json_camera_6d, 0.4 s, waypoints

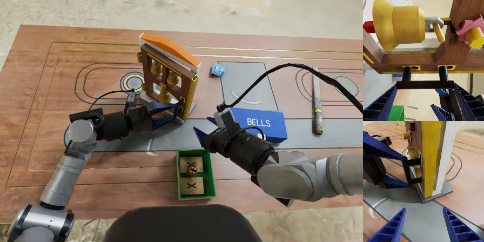R 67 9 638, -58 -42 70, 79 -52 34, 58. L -28 -31 670, 92 -29 26, 11 -44 -89, 88. Camera 723, 9 -43 -90
{"right": {"position": [0.067, 0.009, 0.638], "rotation": [-0.225, -0.747, -0.626, 0.785, -0.519, 0.338], "gripper": 0.058}, "left": {"position": [-0.028, -0.031, 0.670], "rotation": [-0.370, -0.849, 0.377, 0.108, -0.442, -0.890], "gripper": 0.088}}

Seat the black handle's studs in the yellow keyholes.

{"right": {"position": [0.068, 0.008, 0.638], "rotation": [-0.226, -0.747, -0.625, 0.789, -0.517, 0.333], "gripper": 0.058}, "left": {"position": [-0.017, -0.036, 0.674], "rotation": [-0.392, -0.843, 0.369, 0.105, -0.439, -0.892], "gripper": 0.078}}
